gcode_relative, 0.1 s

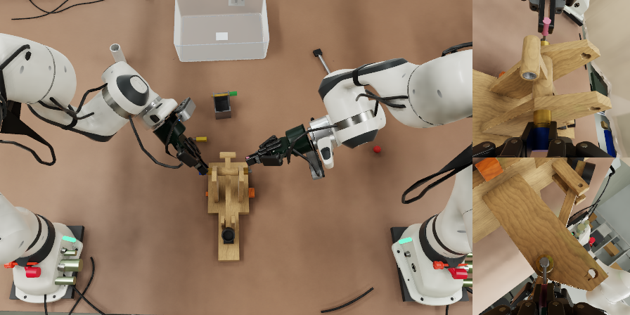R 204 -43 185, -24 91 -34, -81 0 58, 9. L 188 89 162, -58 -62 -54, -70 2 72, 20. Camera -239 -15 1154, 42 1 -91, 0 -100 -1

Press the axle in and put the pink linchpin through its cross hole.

T1 G91 G1 X-1.2 Y0.7 Z-0.6 A0.1 B0.3 C0.1 S0.0
T2 G91 G1 X0.0 Y0.0 Z-0.1 A-0.1 B3.0 C0.0 S0.0
